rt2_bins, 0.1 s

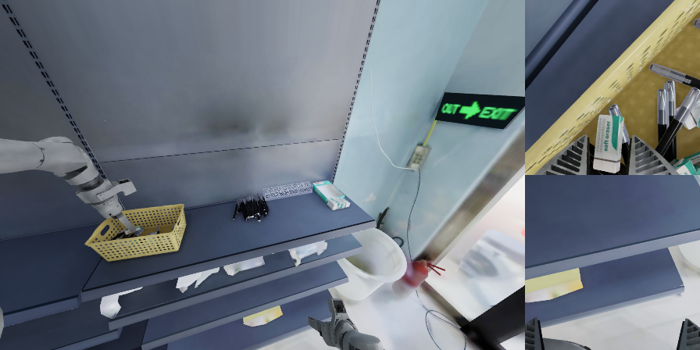R 331 -227 -267, 49 -1 -87, 1 -100 1, 119. L 538 598 60, 13 -3 -99, -58 -82 -5, 35. Base. Camera 59 27 593, 86 0 -50, 0 -100 0

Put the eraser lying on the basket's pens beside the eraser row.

0 128 128 128 128 128 128 2 128 128 127 128 128 127 178 128 128 128
